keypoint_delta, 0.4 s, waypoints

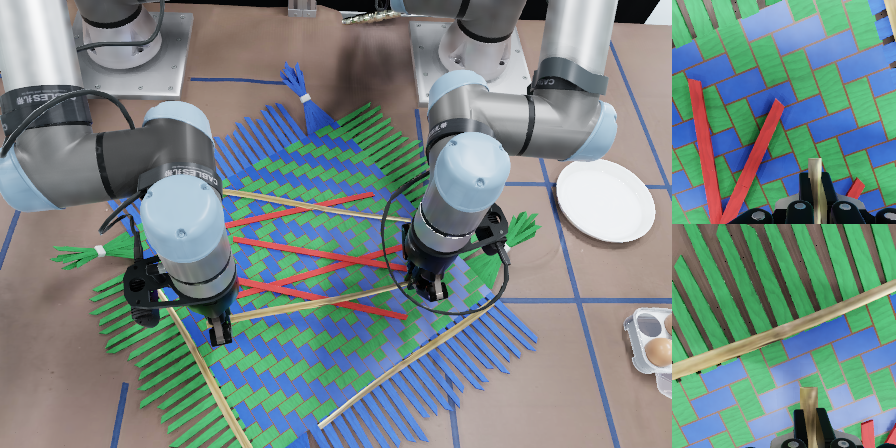R -126 745 260, 0 100 0, -25 0 97, 11. L 168 748 330, -2 100 0, 26 0 -97, 8. Camera 802, 5 87 50, 100 -6 0

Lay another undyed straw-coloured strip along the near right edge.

R431501581502499511501500488 L415495624506501509504501492
